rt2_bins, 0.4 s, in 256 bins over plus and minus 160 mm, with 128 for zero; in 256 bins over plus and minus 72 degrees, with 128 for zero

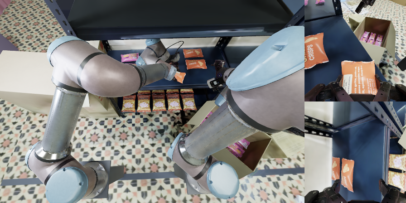R 554 -414 103, 68 5 -73, -73 -4 -68, 87. L 600 -219 12, -22 -57 -79, -92 39 -3, 75. Camera 65 -19 747, 43 -2 -90, -3 -100 1

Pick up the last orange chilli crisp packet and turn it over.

0 128 128 128 128 128 128 0 129 131 137 128 128 128 156
